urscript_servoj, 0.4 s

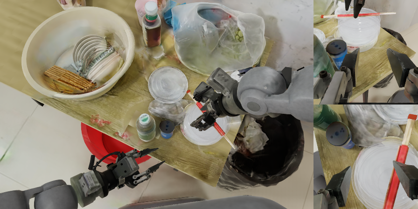R joints 66 37 -118 126 108 -35 8, 354 -128 120, 12 31 -94, 77 -63 -11, 62. L joints -6 -15 95 -136 -40 -8 -9, 246 4 138, 35 -84 -41, -92 -39 0, 39. Camera 108 23 962, 34 -4 -94, -11 -99 0
servoj([1.1439, 0.6467, -2.0613, 2.1913, 1.8859, -0.6068, 0.1388]) # right
rq_move(77) # right
servoj([-0.1120, -0.2576, 1.6550, -2.3768, -0.7023, -0.1418, -0.1582]) # left
rq_move(141) # left

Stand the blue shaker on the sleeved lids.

servoj([1.1130, 0.6998, -2.0999, 2.1778, 1.5513, -0.4623, -0.0911]) # right
rq_move(75) # right
rq_move(139) # left
